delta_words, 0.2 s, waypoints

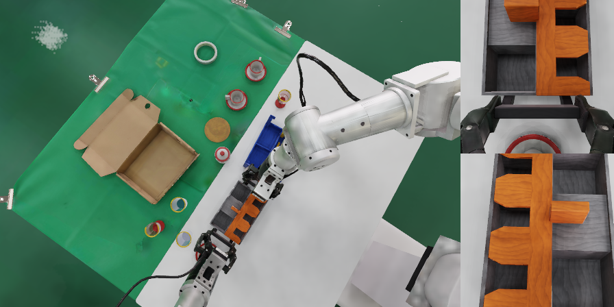R 92 817 6, -19 94 -28, -83 0 56, 76. L -24 817 -163, 25 90 35, 83 0 -56, 76. Camera 886, 0 99 15, 100 0 0

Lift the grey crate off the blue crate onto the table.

R right 1 down 3 near 1 tipaway 0 close 14 L down 4 near 1 tipaway 0 close 14
